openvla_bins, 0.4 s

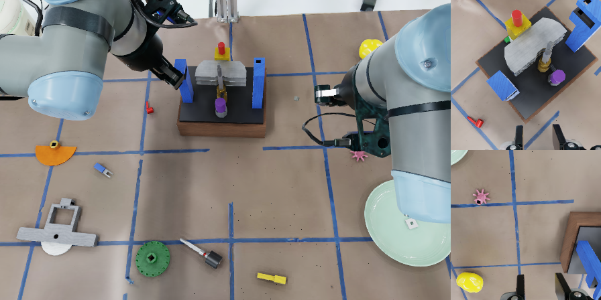R 209 -89 595, 4 0 100, -100 4 4, 33. L -112 -146 679, 24 19 95, 74 59 -31, 32. Camera 802, -5 -42 -91

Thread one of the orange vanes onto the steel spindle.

128 128 128 128 128 128 97 128 128 129 128 129 129 92
